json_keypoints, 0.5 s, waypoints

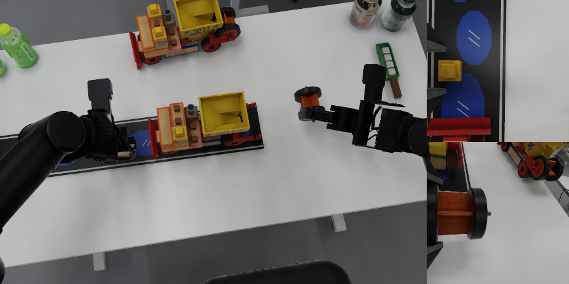R 504 -250 73, 50 53 -68, -1 -79 -62, 66. L 496 221 62, 17 0 -99, -2 -100 0, 45. Camera 140 51 1113, 30 -5 -95, -16 -99 0
{"right": {"points": [443.6, -313.1, 155.4, 504.3, -215.8, 99.8, 503.3, -283.4, 46.7]}, "left": {"points": [475.0, 221.7, 180.4, 495.1, 188.8, 62.3, 496.2, 253.5, 62.1]}}

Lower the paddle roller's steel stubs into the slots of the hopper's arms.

{"right": {"points": [422.4, -238.1, 145.4, 484.5, -138.0, 113.3, 484.0, -160.5, 74.0]}, "left": {"points": [475.7, 221.5, 180.0, 496.0, 188.4, 61.9, 496.9, 253.5, 61.7]}}
